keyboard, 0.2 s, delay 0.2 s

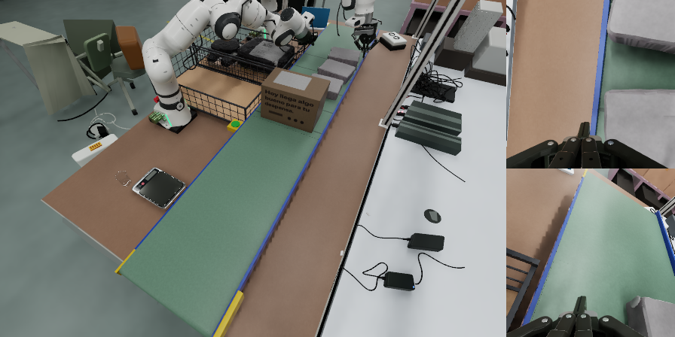R 357 677 1467, 61 61 51, 79 -52 -32, 0. L 626 677 1316, 12 98 -16, -91 17 38, 1. Camera 872, -1 80 60, 100 1 0

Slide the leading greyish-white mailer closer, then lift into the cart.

R> f12 L> a23 f2 w13 x1
